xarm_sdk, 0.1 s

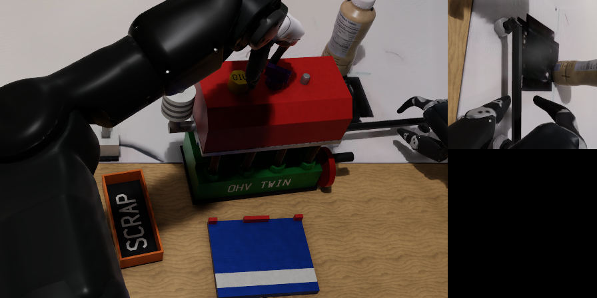R 612 -256 63, 60 44 -67, 70 12 71, 25, tips -1 92 171, -1 139 178, -14 100 120, -32 100 119, -50 103 119. L 536 38 235, 1 0 -100, 81 -59 1, 48, tips -1 91 167, -6 152 175, 7 102 116, 26 106 115, 44 111 111. Camera 6 217 759, 60 -17 -78, -7 -98 16
right.set_servo_cartesian([611.8, -255.6, 63.3, 133.3, -13.4, 113.6])
right.set_gripper_position(216)
right.move_thumb(-0.5, 92.3, 171.2)
right.move_index(-1.4, 138.7, 178.3)
right.move_middle(-14.3, 100.0, 119.8)
right.move_ring(-32.0, 99.9, 119.4)
right.move_little(-50.4, 102.8, 118.7)
left.set_servo_cartesian([536.5, 38.3, 235.4, 179.5, 0.0, 53.9])
left.set_gripper_position(424)
left.move_thumb(-1.4, 90.6, 167.1)
left.move_index(-5.7, 151.5, 174.9)
left.move_middle(7.3, 102.2, 116.1)
left.move_ring(26.3, 106.3, 114.7)
left.move_little(44.2, 110.6, 111.2)

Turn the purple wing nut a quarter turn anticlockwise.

right.set_gripper_position(269)
right.move_thumb(-0.5, 92.8, 171.0)
right.move_index(-1.3, 138.0, 178.2)
left.set_servo_cartesian([528.2, 43.0, 233.1, 179.7, 0.3, 54.1])
left.set_gripper_position(402)
left.move_thumb(-1.4, 90.4, 167.1)
left.move_index(-5.7, 151.7, 174.9)
